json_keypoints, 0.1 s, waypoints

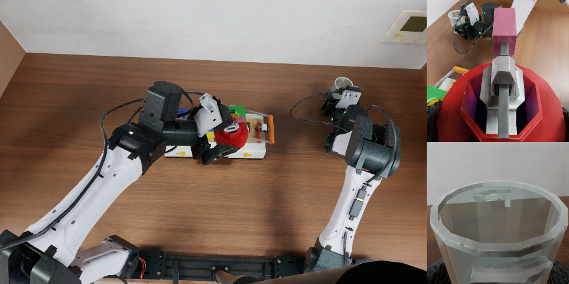R 587 -417 35, 98 -15 -13, -15 -99 0, 62. L 276 -4 273, 24 -87 -43, -96 -27 1, 79. Camera -32 33 836, 45 0 -89, 3 -100 2
{"right": {"points": [469.2, -399.2, 50.8, 593.0, -376.0, 35.4, 580.8, -457.5, 35.2]}, "left": {"points": [247.2, 99.9, 325.4, 228.3, -17.8, 274.1, 323.7, 9.1, 272.8]}}

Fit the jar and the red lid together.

{"right": {"points": [469.2, -399.0, 60.3, 590.0, -396.2, 45.3, 583.8, -437.4, 45.3]}, "left": {"points": [247.6, 100.3, 325.8, 248.3, -12.0, 274.7, 303.8, 3.6, 273.5]}}
